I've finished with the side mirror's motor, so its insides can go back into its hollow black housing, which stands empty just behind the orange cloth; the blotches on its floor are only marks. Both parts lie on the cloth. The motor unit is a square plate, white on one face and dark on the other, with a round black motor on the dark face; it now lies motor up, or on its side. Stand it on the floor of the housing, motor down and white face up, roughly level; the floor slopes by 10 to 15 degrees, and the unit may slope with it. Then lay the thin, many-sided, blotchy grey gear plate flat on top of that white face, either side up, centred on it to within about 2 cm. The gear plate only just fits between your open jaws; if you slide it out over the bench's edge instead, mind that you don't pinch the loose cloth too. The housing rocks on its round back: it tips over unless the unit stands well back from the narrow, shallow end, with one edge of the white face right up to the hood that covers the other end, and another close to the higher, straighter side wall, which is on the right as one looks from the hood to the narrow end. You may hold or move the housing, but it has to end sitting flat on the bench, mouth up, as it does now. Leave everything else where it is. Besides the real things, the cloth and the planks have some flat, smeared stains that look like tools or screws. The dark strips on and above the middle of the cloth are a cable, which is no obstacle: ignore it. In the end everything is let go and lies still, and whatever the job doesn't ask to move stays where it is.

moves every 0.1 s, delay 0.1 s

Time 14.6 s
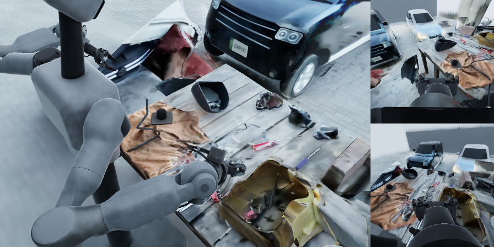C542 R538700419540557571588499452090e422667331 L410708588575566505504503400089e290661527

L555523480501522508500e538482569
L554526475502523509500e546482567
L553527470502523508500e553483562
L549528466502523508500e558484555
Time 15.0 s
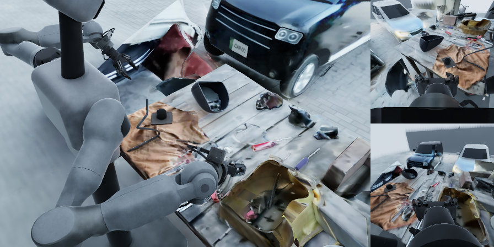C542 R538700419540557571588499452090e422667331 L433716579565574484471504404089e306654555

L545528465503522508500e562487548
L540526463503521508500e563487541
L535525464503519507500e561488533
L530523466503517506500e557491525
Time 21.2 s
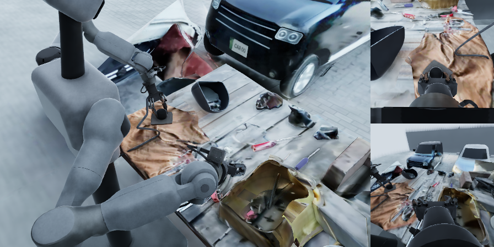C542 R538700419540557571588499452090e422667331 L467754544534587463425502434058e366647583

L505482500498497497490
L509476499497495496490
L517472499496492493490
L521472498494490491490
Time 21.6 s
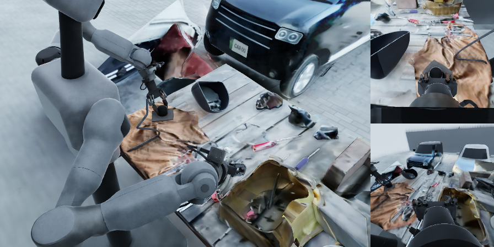C542 R538700419540557571588499452090e422667331 L469747543540584463429502429058e362646583

L521475498493488490490
L522477497492487489490
L522477496492487489490
L522477496492488489490
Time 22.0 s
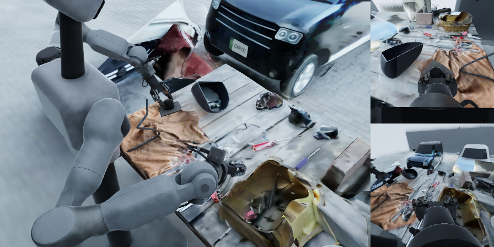C542 R538700419540557571588499452090e422667331 L478737544559573464444504417058e355648582

L522476495492488489490
L522477496492488489490
L522476496492488489490
L521477496492487489490
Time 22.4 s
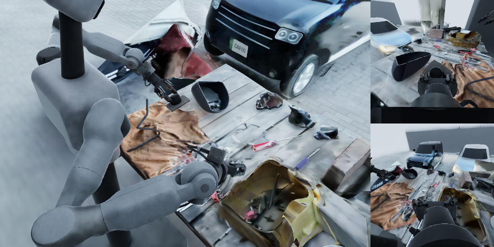C542 R538700419540557571588499452090e422667331 L488728543575558469461502408058e351652581

L521476496492487489490
L521477495492488489490e506500501
L522476495492488489490e511499502
L522477495493488490490
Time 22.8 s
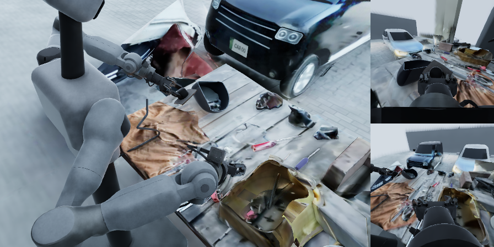C542 R538700419540557571588499452090e422667331 L497718543589542480480496402058e352654581

L522477495492488490490
L521477494492488489490
L522477495492488489490e524502503
L522477494492489489490e530499503
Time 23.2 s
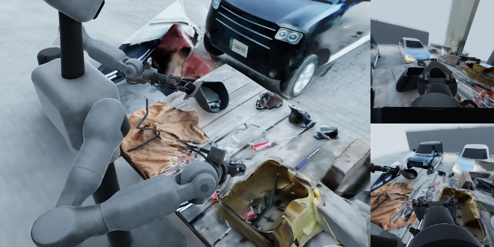C542 R538700419540557571588499452090e422667331 L506709543596526495498486401058e358657582

L522476495493489489490
L521477495492488490490
L519480494492489491490
L517481494494491491490e535498499
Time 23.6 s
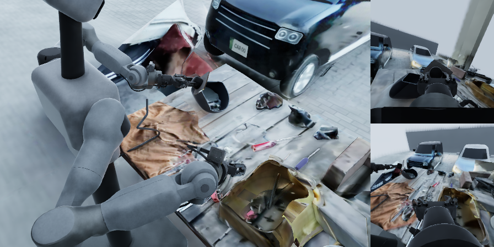C542 R538700419540557571588499452090e422667331 L514699542599512510513475404058e370658583

L512487496496494494490e528492499
L509492498498497497490
L504496501
L502497500
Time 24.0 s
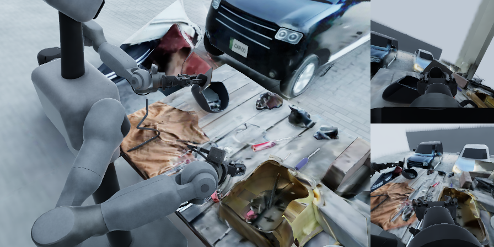C542 R538700419540557571588499452090e422667331 L519695541598506518519469407058e379658582

L501498500
L501498500
L501498500
hold
hold
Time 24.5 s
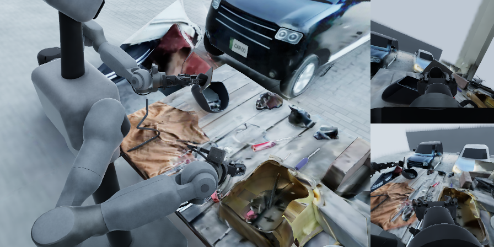C542 R538700419540557571588499452090e422666331 L519695541598505518519468407058e379658582

hold
R501499504500499500500e503498499
R502496517502495498500e513493496
R503492535504490497500e527485493
R501491553506486497500e542478491
R498490569508483497500e556473493
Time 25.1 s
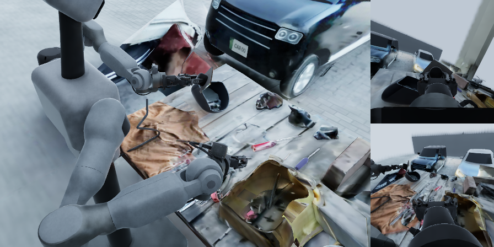C542 R539696428536552578591497460090e429663330 L519695541598505518519468407058e379658582

R492492581511481499500e568470497
R485494589514481502500e577471504
R478496593516482505500e583475513
R473499593518484509500e586481522
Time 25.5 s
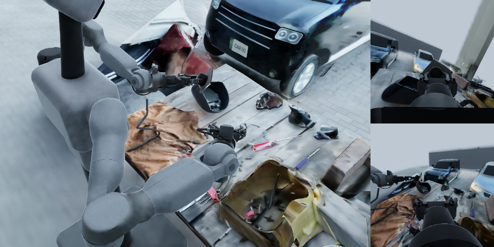C542 R537689461517534593598500482090e455653330 L519695541598505518519468407058e379658582

R470504590518488513500e586488532
R470511584517492516500e582497540
R469516576516494519500e576506546
R472523566514497521500e567514549
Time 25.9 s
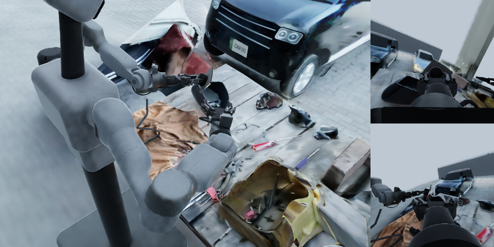C542 R529686494502507600598519496090e486649342 L519695541598505518519468407058e379658582

R475529557511500520500e556519549
R478529547508502519500e544522546
R480530537505502517500e533520539
R484525526503502512500e522517530
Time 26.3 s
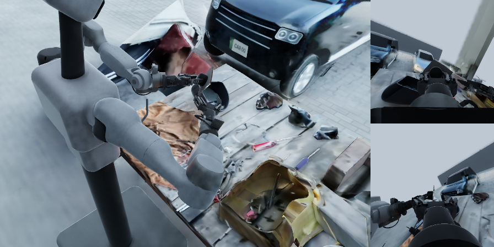C542 R522694515506491599590544499090e506655359 L519695541598505518519468407059e379658582

R488519515501501508500e512511519
R493511506499500504500e505505508
R498505501
R499502500
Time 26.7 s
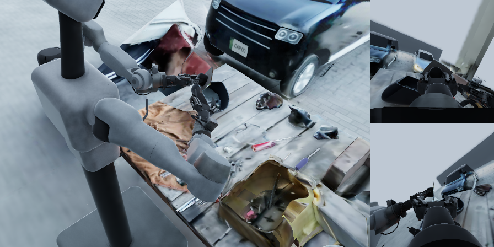C542 R519700520508490599585552498090e511659366 L519695541598505518519468407059e379658582

hold
hold
R501500510500500500460
R502500517500500500460
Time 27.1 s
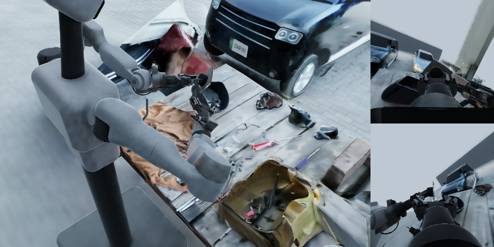C542 R519700521508491599585552498085e511659366 L519695541598505518519468407059e379658582

R500498519500499499460
R500496515501499499479
R501494512501500499491
R502495510
